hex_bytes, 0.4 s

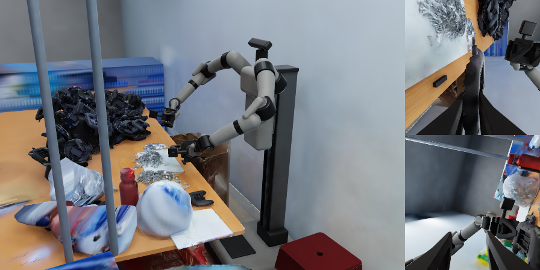R -190 605 1915, -6 -28 -96, -21 94 -27, 35. L -97 704 1715, -46 29 84, -4 -95 31, 15. Camera 832, 0 34 94, 100 0 0

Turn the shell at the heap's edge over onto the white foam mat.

81B7EC7F48007FE7F79A480E6118DE9F992E676E6A
